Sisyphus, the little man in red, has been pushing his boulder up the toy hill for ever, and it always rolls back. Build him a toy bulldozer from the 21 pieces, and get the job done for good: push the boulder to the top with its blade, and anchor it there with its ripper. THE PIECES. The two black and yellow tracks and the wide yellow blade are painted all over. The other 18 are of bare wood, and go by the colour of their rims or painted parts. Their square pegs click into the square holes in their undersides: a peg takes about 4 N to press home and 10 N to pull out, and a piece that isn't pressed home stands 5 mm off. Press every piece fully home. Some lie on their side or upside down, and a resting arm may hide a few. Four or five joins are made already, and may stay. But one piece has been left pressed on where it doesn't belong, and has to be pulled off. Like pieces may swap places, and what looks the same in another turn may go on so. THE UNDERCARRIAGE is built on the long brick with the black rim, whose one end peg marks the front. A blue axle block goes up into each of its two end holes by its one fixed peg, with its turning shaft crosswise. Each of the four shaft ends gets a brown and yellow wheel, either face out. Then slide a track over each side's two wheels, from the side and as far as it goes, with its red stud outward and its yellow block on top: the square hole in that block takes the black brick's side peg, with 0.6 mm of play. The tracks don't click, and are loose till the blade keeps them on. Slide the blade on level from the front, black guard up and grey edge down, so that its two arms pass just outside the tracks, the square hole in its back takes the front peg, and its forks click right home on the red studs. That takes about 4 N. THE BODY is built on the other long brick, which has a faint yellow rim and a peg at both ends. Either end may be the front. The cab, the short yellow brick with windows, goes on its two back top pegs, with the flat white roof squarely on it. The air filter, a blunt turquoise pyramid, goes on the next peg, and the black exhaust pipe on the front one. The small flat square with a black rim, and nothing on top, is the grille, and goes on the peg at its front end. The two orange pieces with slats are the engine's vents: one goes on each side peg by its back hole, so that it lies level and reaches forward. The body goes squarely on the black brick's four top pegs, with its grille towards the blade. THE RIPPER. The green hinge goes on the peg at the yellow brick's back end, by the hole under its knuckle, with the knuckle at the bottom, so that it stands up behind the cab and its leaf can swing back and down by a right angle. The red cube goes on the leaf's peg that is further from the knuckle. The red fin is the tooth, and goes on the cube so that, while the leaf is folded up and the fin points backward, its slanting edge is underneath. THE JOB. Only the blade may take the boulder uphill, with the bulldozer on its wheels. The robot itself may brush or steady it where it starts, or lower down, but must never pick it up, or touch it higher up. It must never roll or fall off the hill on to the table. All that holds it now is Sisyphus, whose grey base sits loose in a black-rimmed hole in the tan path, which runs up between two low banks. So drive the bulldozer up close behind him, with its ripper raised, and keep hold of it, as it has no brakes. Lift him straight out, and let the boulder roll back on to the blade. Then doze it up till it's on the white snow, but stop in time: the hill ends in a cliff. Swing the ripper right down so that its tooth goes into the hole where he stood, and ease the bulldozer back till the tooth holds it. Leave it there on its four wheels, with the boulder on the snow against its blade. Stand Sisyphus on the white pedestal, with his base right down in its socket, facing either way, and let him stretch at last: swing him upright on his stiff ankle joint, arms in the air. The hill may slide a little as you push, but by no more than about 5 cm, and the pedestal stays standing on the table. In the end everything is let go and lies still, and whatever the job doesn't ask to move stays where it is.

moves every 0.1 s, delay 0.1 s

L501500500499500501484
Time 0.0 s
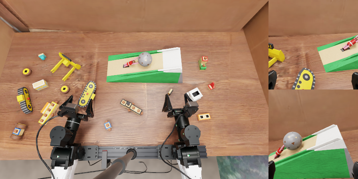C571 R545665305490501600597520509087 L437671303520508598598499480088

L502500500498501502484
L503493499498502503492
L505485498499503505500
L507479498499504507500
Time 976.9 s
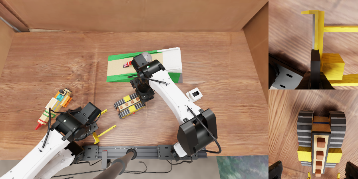C571 R502682309478597493546504411070 L444688268495600505584501554008

R499507489495501500500
R499507489495501500500
R500507489495501500500
R500507489495501500500
R500507489495501500500
R500507489495501500500
R500507489495501500500
R499504491496501501500
R499502494497501501500
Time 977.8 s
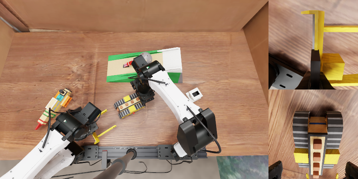C571 R502683307478597490545501411070 L444688268495600505584501554008

R499501497
R499500498
R499500498
R499500498
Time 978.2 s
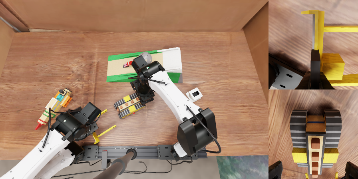C571 R502684307477597489545501411070 L444688268495600505584501554008

R500500498
R500500498
hold
R500501498
R500501498
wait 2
R499503498
R498506498
R497510498
R495512497
R493516495
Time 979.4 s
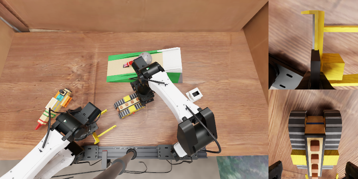C571 R502686306477597489544500410070 L444688268495600505584501554008

R492518495
R494515496
R495513496
R495511497
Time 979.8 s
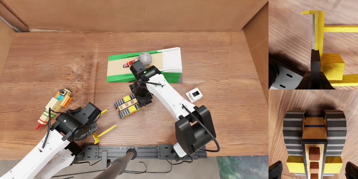C571 R500691305477597489544500410070 L444688268495600505584501554008

R495511497
R497509497
R497508498
R496508498
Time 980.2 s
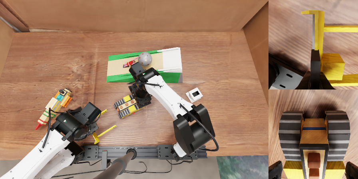C571 R500693305477597489544500410070 L444688268495600505584501554008

R496510498
R496510497
R497507497
R497504498
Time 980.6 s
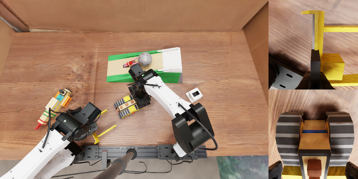C571 R499696305477597489544500410070 L444688268495600505584501554008

R498502499
R498502499
R498502499
R498502499
R498502499
R498502500
R498502499
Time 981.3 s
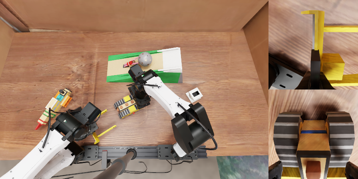C571 R499696304477597489544500410070 L444688268495600505584501554008

hold
hold
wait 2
R500500500500499500460
R500500500500499500460
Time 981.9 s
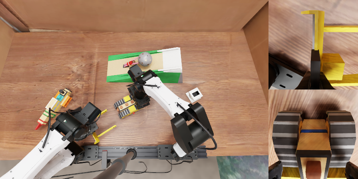C571 R498697304477597489545500410060 L444688268495600505584501554008

R500500500500499500460
R500500500500499500468
R500500500500499500469
R500500500500500500469
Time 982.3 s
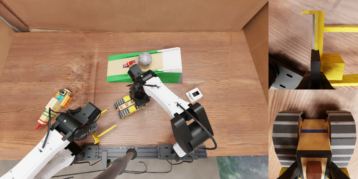C571 R498697304477597489545500410031 L444688268495600505584501554008

R500500501500500500469
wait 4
L500502504500502500494
L499505509500503500494
L498509514499505501494
L497511516499507501493
L496510510499507502493
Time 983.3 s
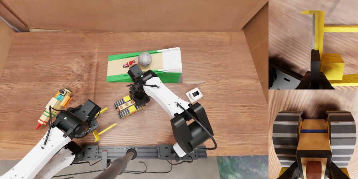C571 R498697304477597489545500410031 L444689271496600506585501553008

L495509507499507502493
L495510507498506502494
L495510507498505502494
L495509505498505502494
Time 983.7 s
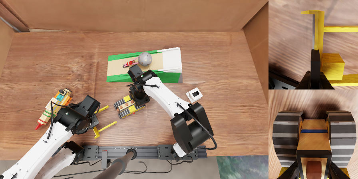C571 R498697304477597489545500410031 L444691275496600506587501549008

L498509502499504501494
L500510501499503501494
L500510500
L501508499
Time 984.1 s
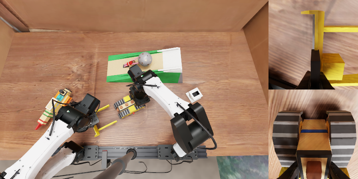C571 R498697304477597488545500410031 L444692277496600507589500546008

L502507499
L501506499
L501505499
L500505498
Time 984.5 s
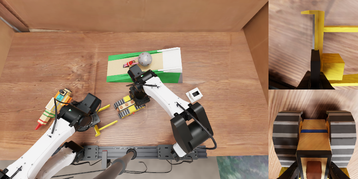C571 R498697304477597488545500411031 L444693277496600506589501546008

L500504498
L500504498
L499504498
L499504498
L499504498
L499504498
L499504498
L499504499
L500503499
hold
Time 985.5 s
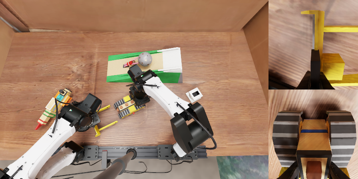C571 R498697304477597488545500411031 L445694277496600506589501545008

hold
hold
hold
L500503499503499497493
L501505499507499494494
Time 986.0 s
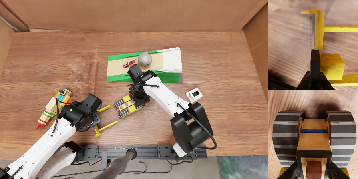C571 R498697304477597488545500411031 L445695277496600506589501545008

L502502499506500494493
L504498501503500496494
L507498503
L508498503
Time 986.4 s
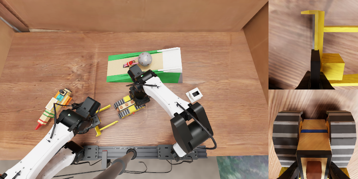C571 R498697304477597488545500411031 L445696277499599511589496545008

L509497503
L509496504
L510495506501499497494
L511494507502499497494
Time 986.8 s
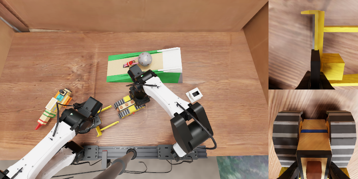C571 R498697304477597488545500411031 L446697277498600509589498545008

L511493508502500497494
L511492509502500497493
L512491509502500497494
L513490511503499496494
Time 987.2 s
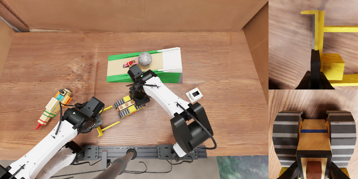C571 R498697304477597488545500411031 L447698277497600508589499545008

L513489512504499496494
L513489511503499496494
L512489510503500497494
L511490510503500497494
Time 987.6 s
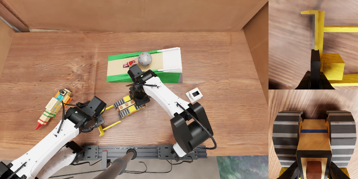C571 R498697304477597488545500411031 L449698277498600508589498545008

L510489510503500496494
L509489510503500496494
L509489510503501496494
L509489510503501496494
L509489510504501496494
L509489510504500496494
L509489510503500496494
L509489510503501496493
L509489510503501496494
L509489509504501496494
L509489510504500496494
L509489510504500496494
L509489509503501496494
L509489509503501496494
L509489509503501496494
L503483509506501495494
L498477509509500493494
L498477509509501493494
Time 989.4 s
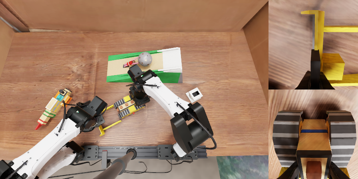C571 R498697304477597488545500411031 L449697278498600509589498546008

L500482508507501494494
L502489505502502497494
L503492504
L504492505
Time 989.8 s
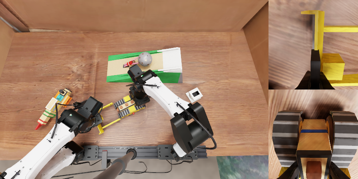C571 R498697304477597488545500411031 L448695279501599514589492546008

L505493504500501498494
L505493504
L505493505
L505491505
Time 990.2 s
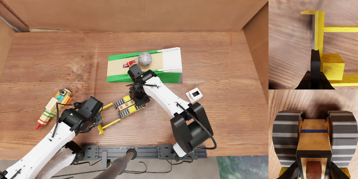C571 R498697304477597488545500411031 L448695279500599513589494546008

L505491505
L505491505501501497493
L505491505501501497494
L505491505501501497494
L505491505501501497494
L505491505502501497494
L505491505502501497493
L505491505501501497494
L505491505502501497493
L505491505502501497494
L505491505501501497493
L505491505501500497493
L506491504501501497494
L506491503500501497494
L506491503500501497494
L506490504501501497494
L507490505501501496494
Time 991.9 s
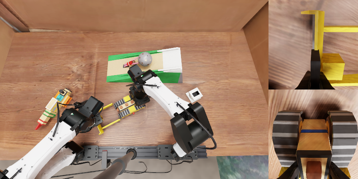C571 R498697304477597488545500411031 L448695279500599513589494546008

L507490505501501496493
L508490506501501496493
L509490507501501496493
L510490507501501496494
L511489507502501496494
L512489507502501496493
L513489508502500496494
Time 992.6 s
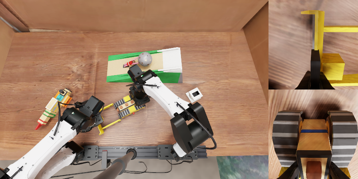C571 R498697304477597488545500411031 L448696278500599512589495545008

L513489509502500496494
L513489510502500496493
L513488510502500496493
L514488510503500496493
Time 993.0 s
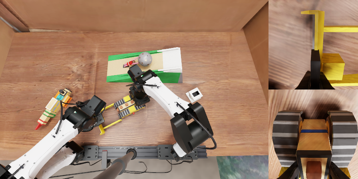C571 R498697304477597488545500411031 L450696279499599511589496545008

L512489510503500496494
L510489509503500496493
L509489509503500496494
L509489508503500496493
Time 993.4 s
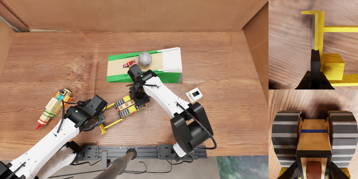C571 R498697304477597488545500411031 L451696279499599511589496545008

L509489508503500496494
L509489508503500496494
L509489508503500496494
L509489508503500496493
L507492506502500497494
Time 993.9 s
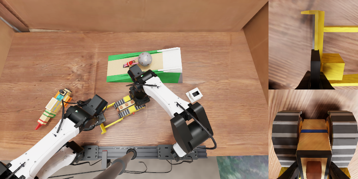C571 R498697304477597488545500411031 L451695280500599512589495545008

L506493505501500497494
L506493505501500497494
L506493505501500497494
L505494504501500497494
L505494504501500497494
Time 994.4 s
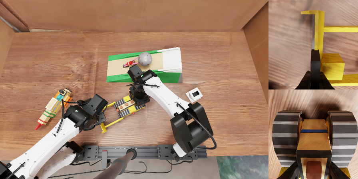C571 R498697304477597488545500411031 L452694280501599512589494546008

L504495503
L503496503
L503496503
L503496503
L503496503
L503496503
L503496503
L503496502
L502498501
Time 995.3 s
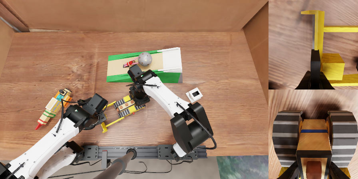C571 R498697304477597488545500411031 L453693281502599513589492545008

hold
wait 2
L504497503499500501494
L508496505497499503493
L510497506498499502493
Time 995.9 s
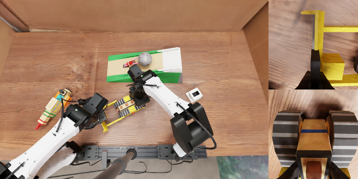C571 R498697304477597488545500411031 L454692282503599512589492545008

L510499506
L510500505
L512501507
L512501507
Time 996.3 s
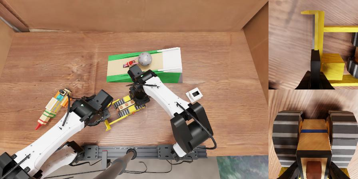C571 R498697304477597488545500411031 L458692284502599510589494545008

L511502507
L507501505
L506501504
L506500504
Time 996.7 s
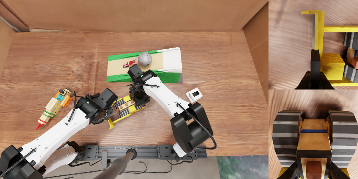C571 R498697304477597488545500411031 L462693286502599510589494545008

L505500504
L504501504
L503501503
L500502501500499502493
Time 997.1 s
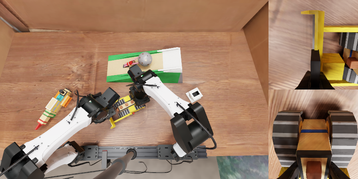C571 R498697304477597488545500411031 L463693286502599510589494546008

L497504499
L496505497499499503493
L496505497499499503493
L496505498499499503494
L496504498
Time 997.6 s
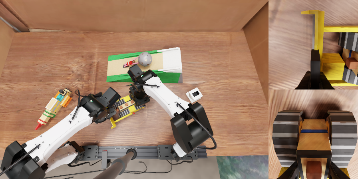C571 R498697304477597488545500411031 L464693287502600509589494546008

L496504498
L496503498
L496503498
L496503498
L496503498
L496503498
L496503498
L496503498
L496503498
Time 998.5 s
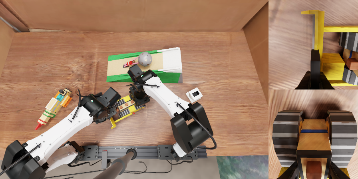C571 R498697304477597488545500411031 L464693286501600509588495546008

L496503499
L497503499
L497502499
L497502499
L497502499
L497502499
L497502499
L497502499
L497502499
L497502499
L497502499
L499501500501500501493
L502501501
L504500502
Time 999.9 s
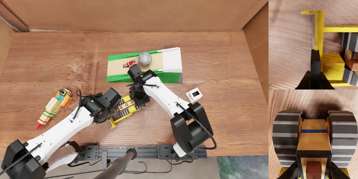C571 R498697304477597488545500411031 L463694286500600509589496546008

L505501503
L507499505501500499493
L509497506
L510495507502500497493
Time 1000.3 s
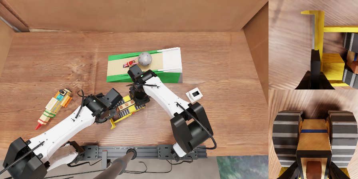C571 R498697304477597488545500411031 L463695286497600509589498546008

L512494508503500497494
L512493508503501496493
L513493508503501496494
L511494506502501496493
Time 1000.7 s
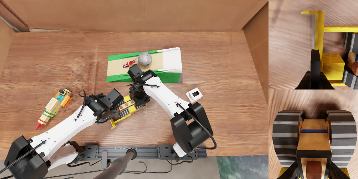C571 R498697304477597488545500411031 L463696286496600509589499547008

L509496505501500497493
L508496504501500497494
L509496504501501497493
L509495505501501496493
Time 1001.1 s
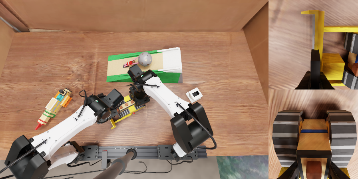C571 R498697304477597488545500411031 L464696286496600509588500547008

L509495505501501496493
L509495505501501496493
L509495505501501496493
L509495505501501496493
L508494504501501496493
L508494504501501497493
L506495503
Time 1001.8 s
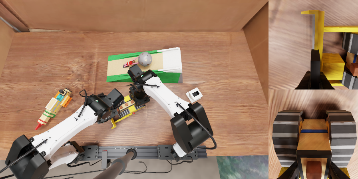C571 R498697304477597488545500411031 L464696286496600509589499547008

L505496503
L505496502
L505496502
L505496502
L505496502
L505496502
L503497501
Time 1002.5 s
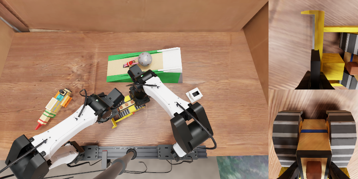C571 R498697304477597488545500411031 L465695287497600509589498546008

L502499501
L501499500
hold
L502499501
L503498502
L503499501
L503499501
